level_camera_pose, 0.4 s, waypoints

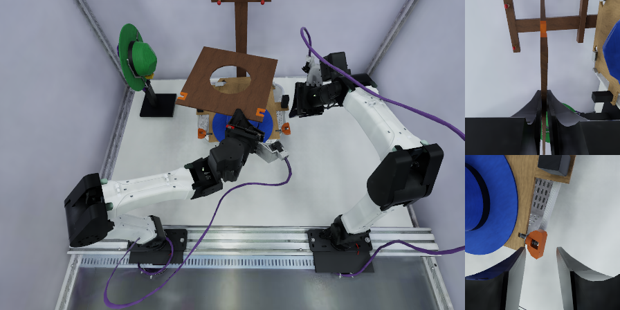R 197 648 505, -38 78 49, 92 31 23, 36. L 3 533 415, 35 4 93, -5 100 -2, 5. Camera 842, -3 88 47, 100 4 0
R549662376462578549592531523036 L501633354535504593495600498005

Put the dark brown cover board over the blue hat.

R550663373454579541588548506036 L518648351508500600501600500000
